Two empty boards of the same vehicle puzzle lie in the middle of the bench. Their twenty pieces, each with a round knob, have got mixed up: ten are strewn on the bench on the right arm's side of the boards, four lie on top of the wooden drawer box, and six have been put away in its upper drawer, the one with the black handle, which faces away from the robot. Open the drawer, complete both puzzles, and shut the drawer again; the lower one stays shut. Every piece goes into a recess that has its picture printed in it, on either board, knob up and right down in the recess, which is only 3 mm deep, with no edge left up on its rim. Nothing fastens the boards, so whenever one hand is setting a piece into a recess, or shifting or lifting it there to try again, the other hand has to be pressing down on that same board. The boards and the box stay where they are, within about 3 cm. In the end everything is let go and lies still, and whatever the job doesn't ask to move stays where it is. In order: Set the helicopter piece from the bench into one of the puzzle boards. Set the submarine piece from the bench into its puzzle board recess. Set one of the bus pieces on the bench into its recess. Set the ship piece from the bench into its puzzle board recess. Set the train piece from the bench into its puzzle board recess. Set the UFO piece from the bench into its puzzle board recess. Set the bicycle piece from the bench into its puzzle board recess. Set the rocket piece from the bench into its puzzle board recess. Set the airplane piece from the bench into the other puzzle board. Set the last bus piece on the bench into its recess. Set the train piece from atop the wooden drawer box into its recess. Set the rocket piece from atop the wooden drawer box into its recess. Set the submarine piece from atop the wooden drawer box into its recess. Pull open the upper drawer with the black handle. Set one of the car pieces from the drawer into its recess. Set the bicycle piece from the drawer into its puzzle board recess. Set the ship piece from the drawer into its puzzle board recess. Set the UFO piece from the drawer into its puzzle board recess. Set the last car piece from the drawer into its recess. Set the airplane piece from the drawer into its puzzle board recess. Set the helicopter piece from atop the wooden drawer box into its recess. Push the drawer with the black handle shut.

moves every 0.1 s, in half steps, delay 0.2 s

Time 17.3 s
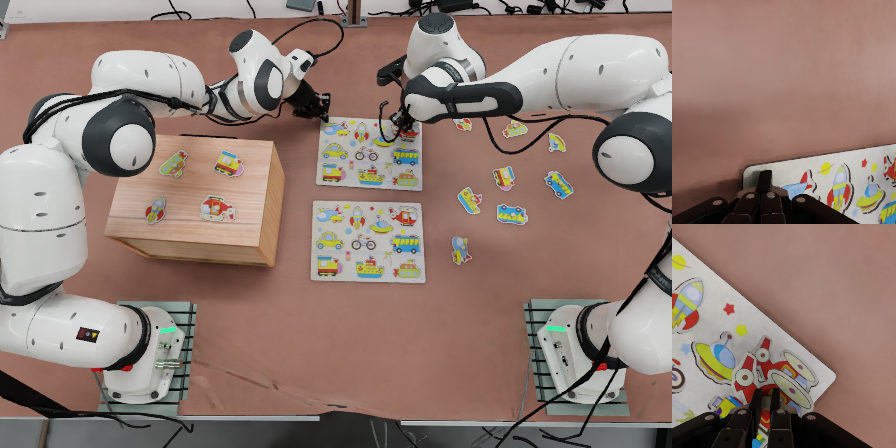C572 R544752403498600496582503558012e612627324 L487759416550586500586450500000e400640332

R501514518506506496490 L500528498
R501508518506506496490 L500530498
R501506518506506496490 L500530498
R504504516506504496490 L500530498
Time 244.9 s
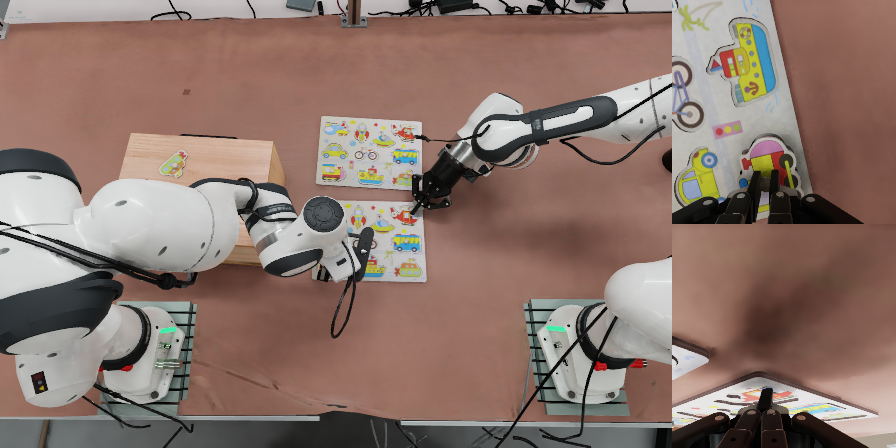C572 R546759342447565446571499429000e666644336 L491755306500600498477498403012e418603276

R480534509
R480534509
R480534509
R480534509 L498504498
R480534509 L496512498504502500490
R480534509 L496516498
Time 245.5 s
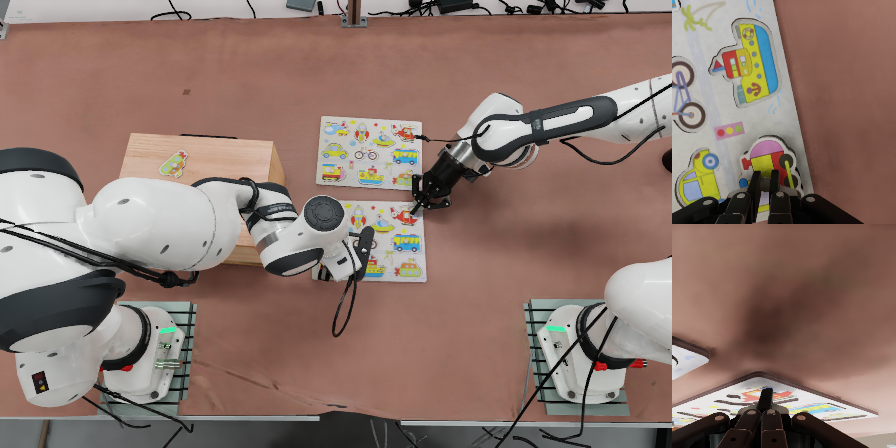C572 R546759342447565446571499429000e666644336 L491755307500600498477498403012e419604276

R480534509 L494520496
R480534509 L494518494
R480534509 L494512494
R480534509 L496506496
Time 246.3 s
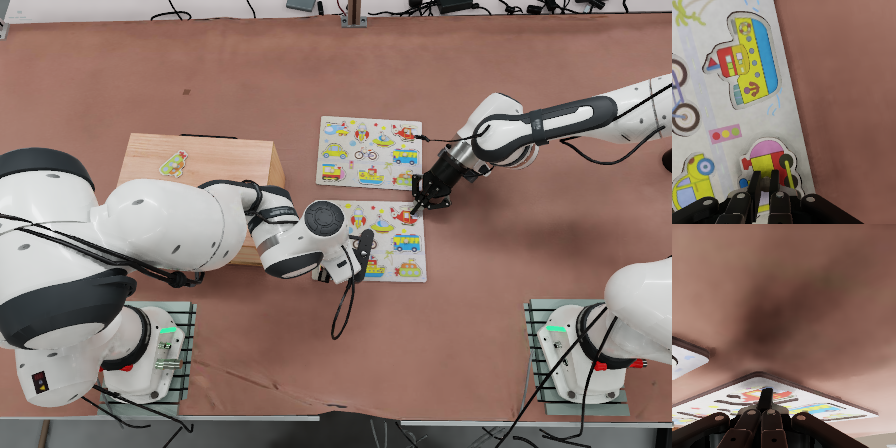C572 R546759342447565446571499429000e666644336 L491759307500600499477500403012e421605277

R480534509 L496502496
R480534509 L496502496
R480534509 L496502496
R480534509 L496504496
R480534509 L496504496
R480534509 L496504498
R480534509 L494506498
R480534509 L494506498
R480534509 L494508498
R480534509 L494510498
R480534509 L494510498
R480534509 L494510498
R480534509 L494510498
R480534509 L494510498
R480536509 L494510498
R480536509 L494510498
R480536509 L494510498
R480536509 L494510498
R480536509 L494510498
R480536509 L492510498
R480536509 L490510498
R480536509 L488508498
R480536509 L486506500
R480536509 L484504500
R480536509 L482502499
R480536509 L482498499
R480536509 L482496499
R480536509 L482494499
R480536509 L482494499
R480536509 L482494499
R480536509 L482492499
R480536509 L482492499
R480536509 L482490499
R480536509 L500500500
R480536509
R480536509
R480538509
R480538509
R480538509
R480538509
R480538509
R480538509
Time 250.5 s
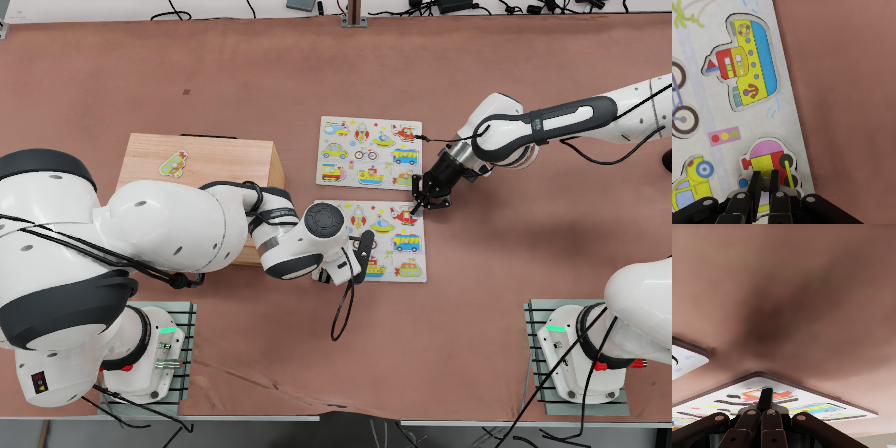C572 R546759342447565446571499429000e666644336 L491759307501600500476500403012e421605277

R480538509
R480538509
R480538509
R480538509 L496500502
R480538509 L494500502
R480538509 L490500502
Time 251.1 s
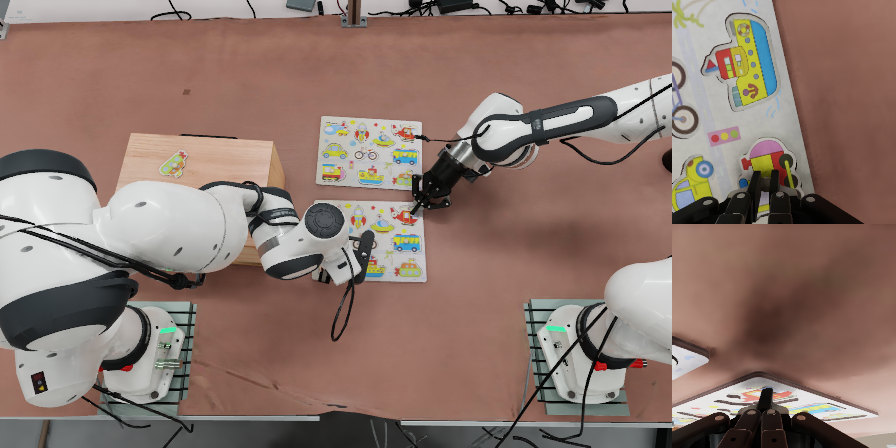C572 R546759342447565446571499429000e666644336 L491759306500600500476500403012e421605276

R480538509 L486500504498500502490
R480538509 L486500504
R480538509 L488500502
R480538509 L488500502
R480538509 L488500502
R480538509 L488502502
R480538509 L488504502
R480538509 L488504502
R480538509 L490506502
R480538509 L490508502
R480538509 L490508502
R480538509 L490508502
R480538509 L490508502
R480538509 L490508502
R480538509 L490508502
R480540509 L490508502
R480540509 L490508502
R480538509 L490508502
R480538509 L490508502
R480538509 L488508502
R480538509 L488508504
R480538509 L486506504
R480538509 L484506504498500504490
R480538509 L484504504
R480538509 L482502503
R480538509 L484502504
R482538509 L492502504
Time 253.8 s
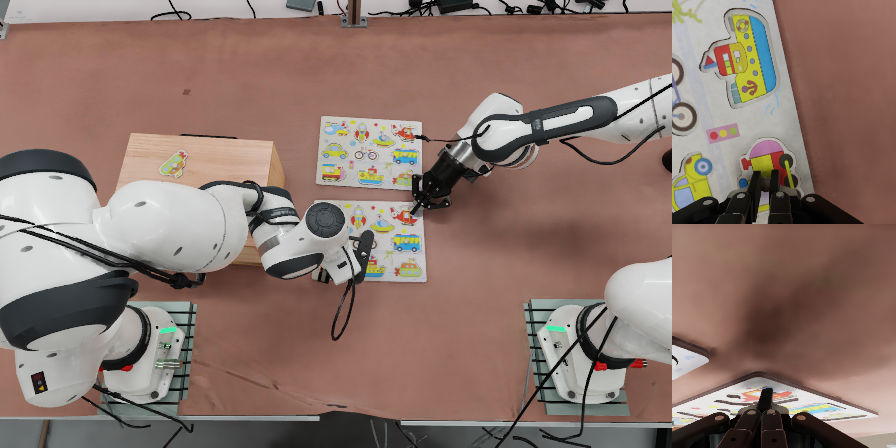C572 R546759342447565446571499429000e666644336 L490760307499600499477499403012e421605276

R482538509 L494500502
R484538510 L494504502
R484538510 L494504502
R484540510 L494506502
R484540510 L494508502
R484540510 L494508502
R484542510 L500500500
R484542510
R484542510
R484542510
R484542510
R484542510
R484542510
R484542510
R484542510
R484542510
R484542510
R484542510
R484542510 L500500500500500500518
R484542510 L500500500500500500518
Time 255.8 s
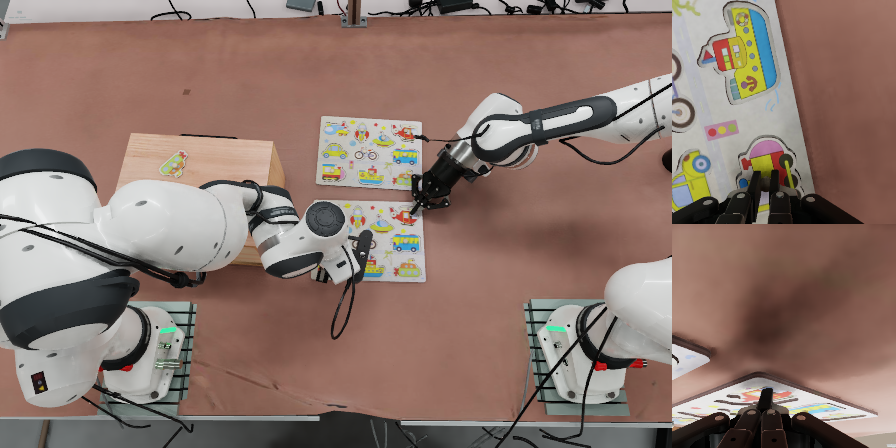C572 R546759342447565446571499429000e666644336 L489760307498600499477499403012e421606277

R484542510 L500500500500500500518
R484542510 L500500500500500500507
R484542510
R484542510
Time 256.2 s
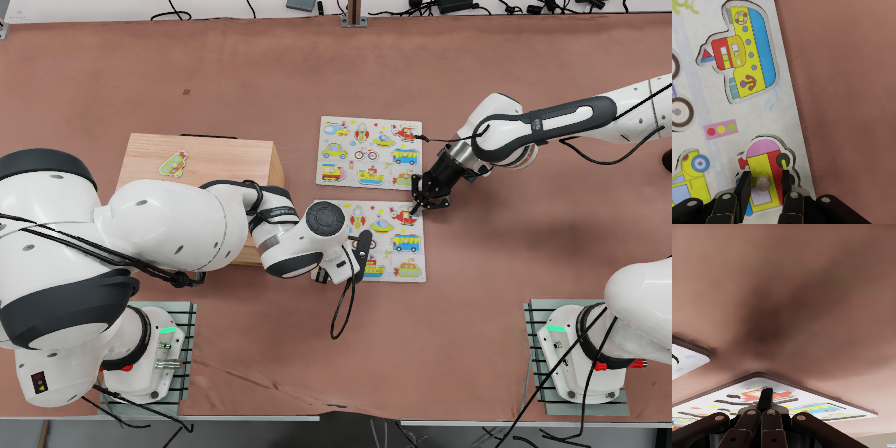C572 R546759342447565446571499429000e666644336 L489760307498600499477498403030e421605277

R484542510
R484542510
R484542510
R484544510
R484544510
R484542510
R484542510
R484542510 L502482500
R484542510 L500466500
R484542510 L500434500500496500500
R484542510 L498404502500492500500
R484542510 L498368502502488498500
R484542510 L496344502502484496500
R484542510 L490332502502482496500
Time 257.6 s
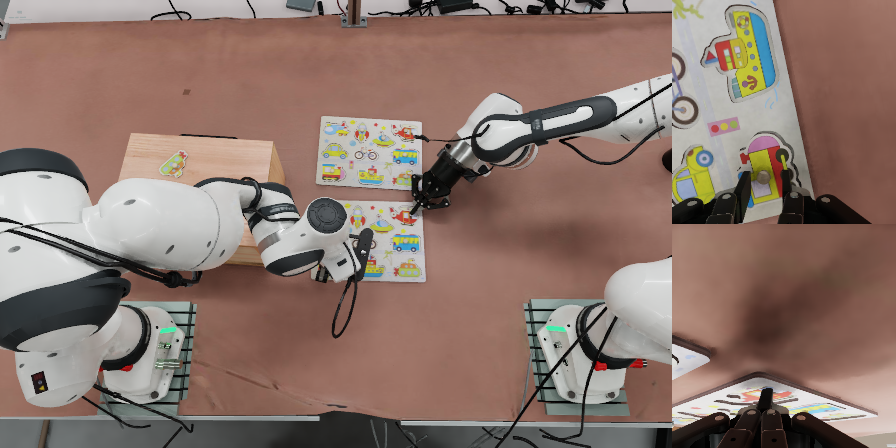C572 R546759342447565446571499429000e666644336 L490754307497600498478497403030e416603275

R484542510 L486330500504482498500
R484542510 L484334500504482498500
R484542510 L484340500504480498500
R484542510 L484344502504480498500
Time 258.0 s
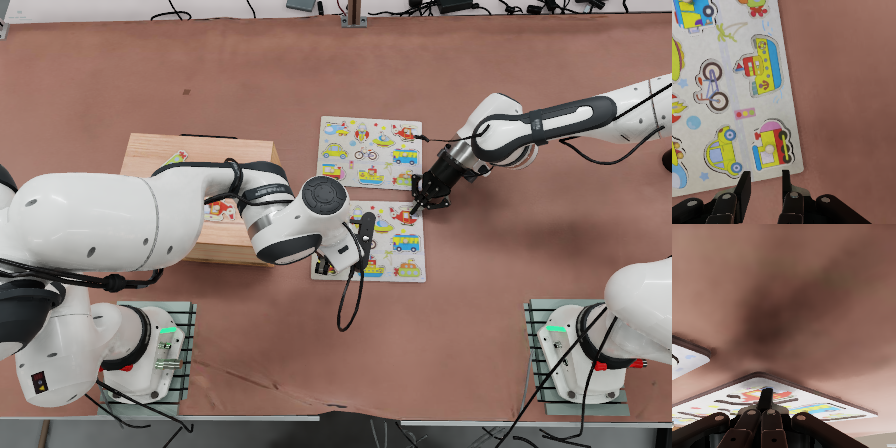C572 R546759342447565446571499429000e666644336 L489731307498600498484498401030e402596270

R484542510 L482346503504480498500
R484542510 L458360509504480498500
R484542510 L434372514502480498500
R484542510 L401404519502480498500
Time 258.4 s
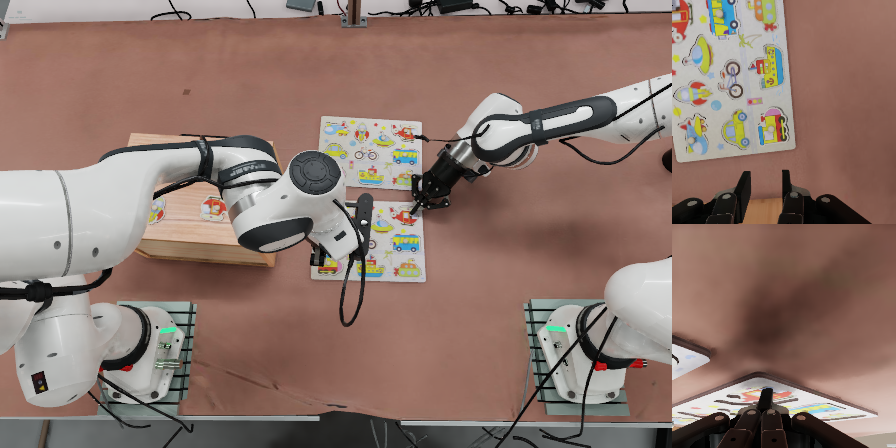C572 R546759342447565446571499429000e666644336 L487711307498600498491498400030e389592265

R484542510 L379430523502480496500
R484542510 L361458520502480496500
R484542510 L352476514502482496500e368516432
R484540510 L350484512502482496500e368524426
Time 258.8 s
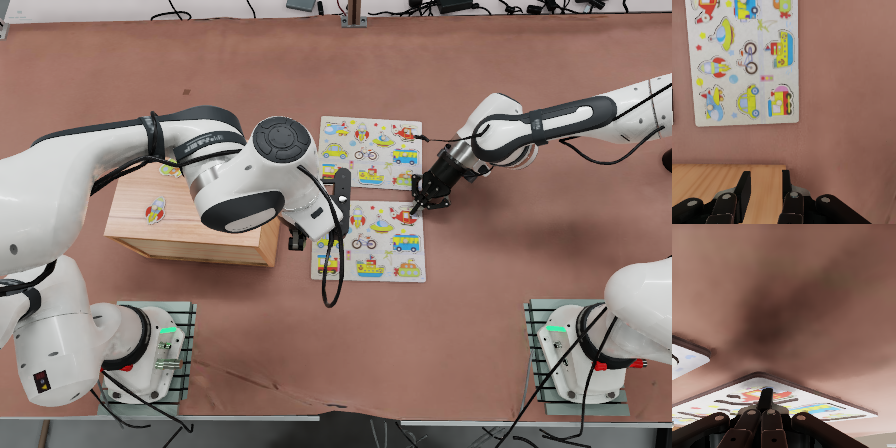C572 R546759342447565446571499429000e666644336 L473699312497600498499498400030e375592260

R484540510 L352484512504484494500
R484540510 L354482512504488494500
R484540510 L356482510504488492500
R484540510 L358482510502488492500
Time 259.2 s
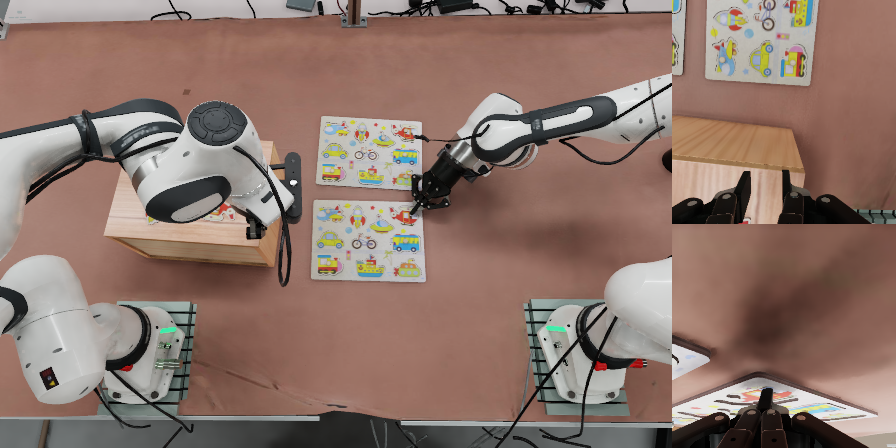C572 R546759342447565446571499429000e666644336 L455699316496600498508499400030e363594254

R484540510 L358484510502488492500
R484540510 L360484510502488492500
R484540510 L364486512502490492500
R484540510 L366486512504490490500
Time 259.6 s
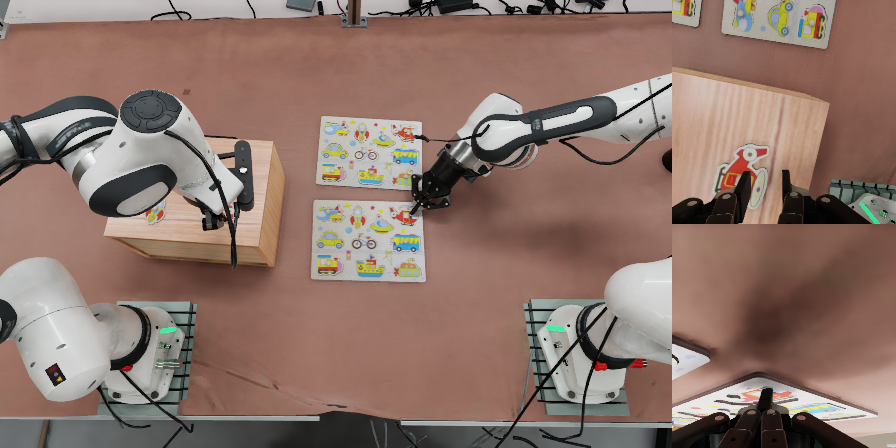C572 R546759342447565446571499429000e666644336 L431697321496600498516499401030e349600242

R484540510 L368488512504490490500e439572402
R484540510 L378492509504490490500e453568407
R484540510 L390496507504490492500
R484540510 L410504503504492492500
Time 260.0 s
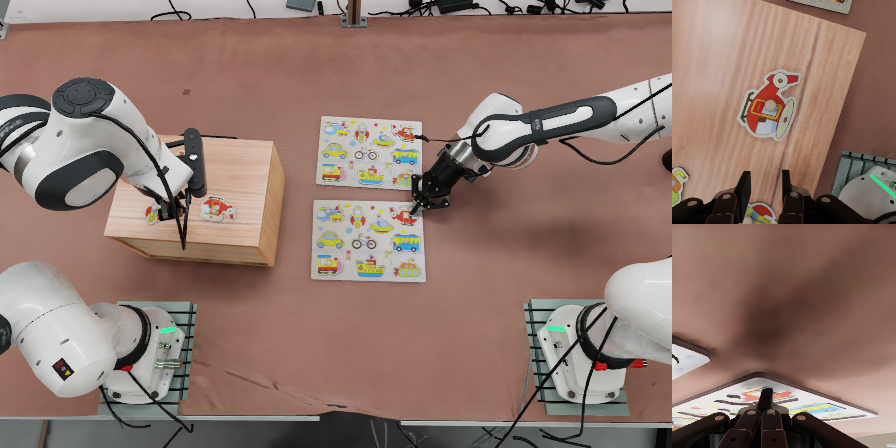C572 R546759342447565446571499429000e666644336 L410696325497600498522499403030e342606232

R484540510 L428512502502494492500
R484540510 L452522499502496494500
R484540510 L468528495502498494500
R484540510 L486526496504500494500
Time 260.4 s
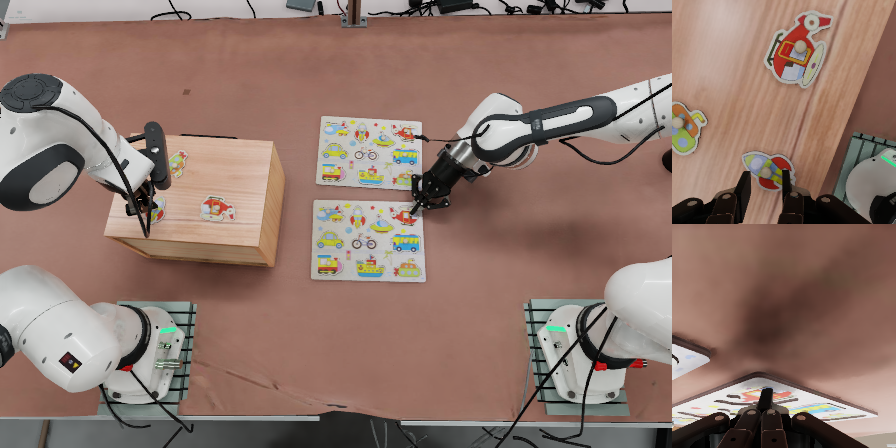C572 R546759342447565446571499429000e666644336 L396698327497600498527499404030e341610224

R484540510 L498524498504502494500
R484540510 L504518500506502492500
R484540510 L506512500506502492500
R484540510 L506506500506502492500
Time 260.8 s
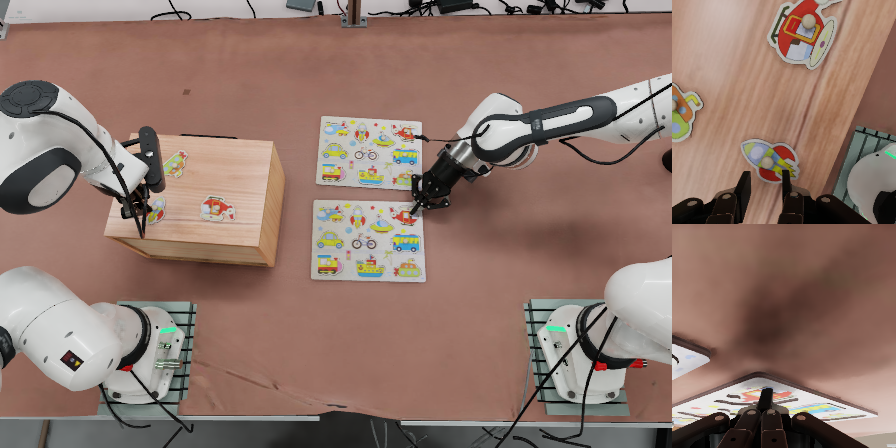C572 R546759342447565446571499429000e666644336 L394702326497600498528499404030e341611223

R484540510 L506502502506502492500
R484540510 L506500502506502492500
R484540510 L506500502506502492500
R484540510 L504500502504502494500
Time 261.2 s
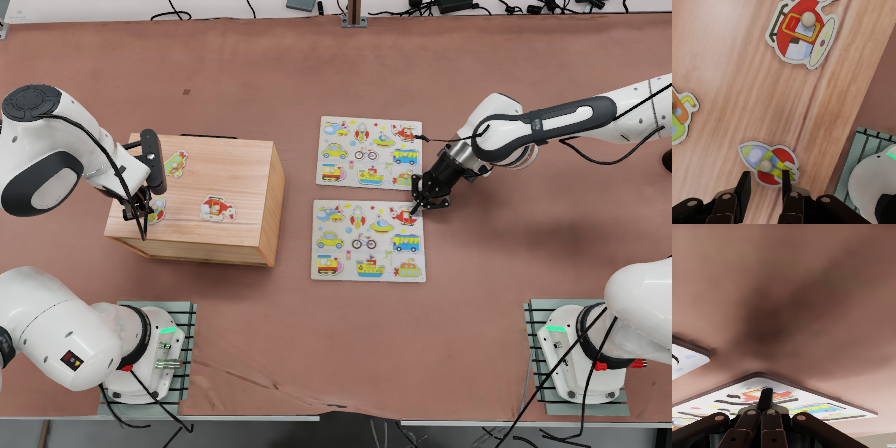C572 R546759342447565446571499429000e666644336 L394702326497600498528499404030e341611223

R484540510 L504500500504502494500
R484540510 L504500500504502494500e476520491
R484540510 L504500500504502494500
R484540510 L506500500504502492500
R484540510 L508500498504502492500
R484540510 L510498498504502492500
R484540510 L510498498504502492500
R484540510 L510498498504502492500
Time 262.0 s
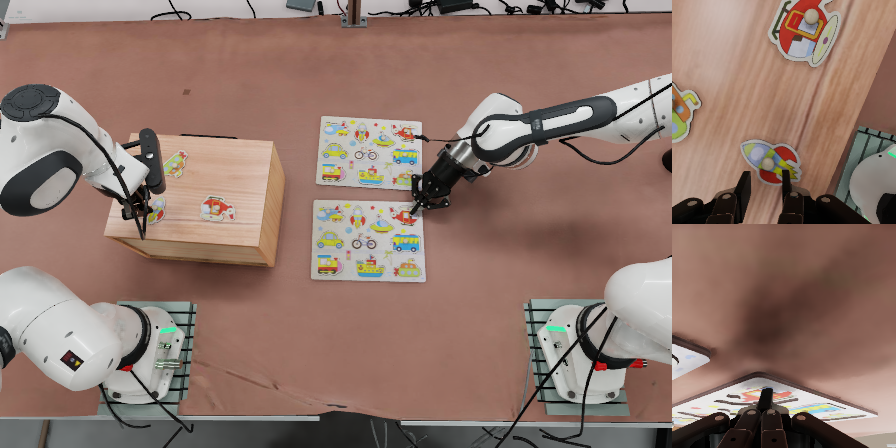C572 R546759342447565446571499429000e666644336 L393703326497600498528499404030e341611223

R484540510 L510498498504502492500
R484540510 L510498498504502494500
R484540510 L510498498506502494500
R484540510 L512498498506502494500
R484540510 L512498498504502494500
R484540510 L512498498504502494500
R484540510 L512496498504502494500
R484540510 L512496498504502494500
R484540510 L512496498504502494500
R484540510 L512496498504502494500
R484540510 L512496498504502494500
R484540510 L510498498504502494500
R484540510 L508500496
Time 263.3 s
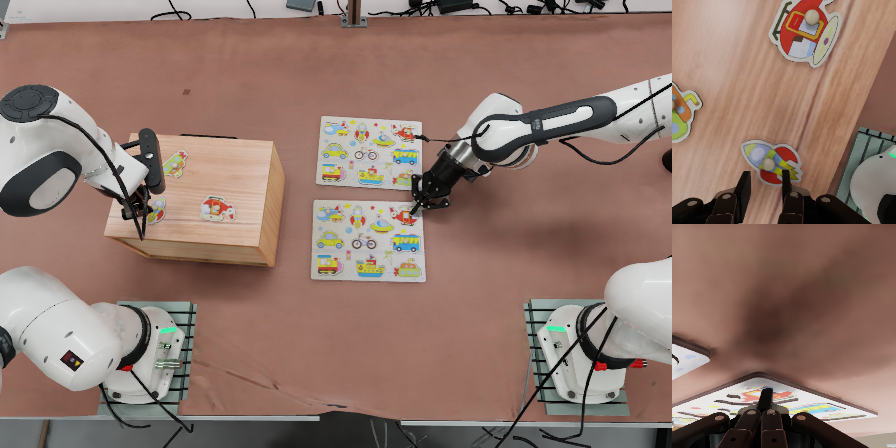C572 R546759342447565446571499429000e666644336 L394703326498600499528499404030e340612223

R484540510 L504500498
R484540510
R484540510 L504508504
R484540510 L508518506
